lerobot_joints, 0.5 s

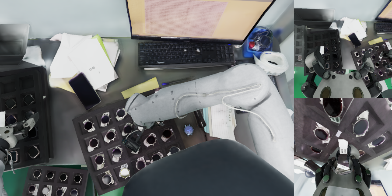R joints 8 -81 -35 -86 -31 -39 45, 364 -19 40, 0 1 -100, 80 60 1, 23. L joints 79 -54 -111 -124 38 -6 -75, 463 346 323, 79 -22 -57, -26 -96 0, 121. Camera 188 28 1002, 27 -10 -96, -33 -94 0
{"right_j1.pos": 8.2, "right_j2.pos": -81.0, "right_j3.pos": -34.9, "right_j4.pos": -85.8, "right_j5.pos": -31.3, "right_j6.pos": -38.8, "right_j7.pos": 45.1, "right_grip.pos": 19, "left_j1.pos": 78.7, "left_j2.pos": -54.0, "left_j3.pos": -111.1, "left_j4.pos": -124.1, "left_j5.pos": 37.9, "left_j6.pos": -5.9, "left_j7.pos": -75.5, "left_grip.pos": 100}

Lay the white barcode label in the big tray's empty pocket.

{"right_j1.pos": 6.9, "right_j2.pos": -80.8, "right_j3.pos": -33.9, "right_j4.pos": -85.0, "right_j5.pos": -19.5, "right_j6.pos": -26.9, "right_j7.pos": 53.0, "right_grip.pos": 10, "left_j1.pos": 78.7, "left_j2.pos": -54.0, "left_j3.pos": -111.1, "left_j4.pos": -124.1, "left_j5.pos": 37.9, "left_j6.pos": -5.9, "left_j7.pos": -75.5, "left_grip.pos": 100}
